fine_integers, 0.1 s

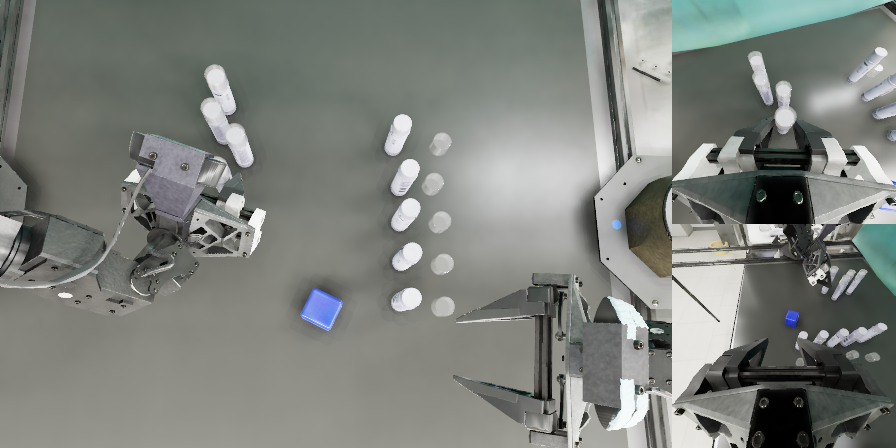R -150 -157 153, 8 85 -52, 100 -9 1, 49. L 48 114 70, 72 -25 -64, -33 -94 0, 21. Camera -137 -3 677, 21 -3 -98, 1 -100 4
-15029,-15685,15310,-16768,-15412,-9522,4887,4758,11392,7001,26879,-4551,12505,2126

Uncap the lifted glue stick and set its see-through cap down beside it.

-15018,-15677,15309,-16780,-15407,-9519,5032,2247,11109,11597,26573,-5485,12320,1066
